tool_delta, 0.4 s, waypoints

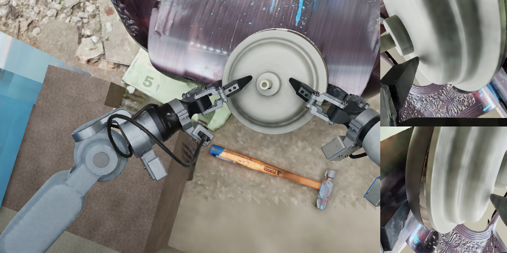R 8 795 154, -65 41 64, -58 -81 -8, 89. L -114 800 167, 78 37 50, -51 84 18, 87. Camera 1071, -25 96 9, 97 26 0

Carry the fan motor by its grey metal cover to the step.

R488528491496499499475 L490471492503500501478
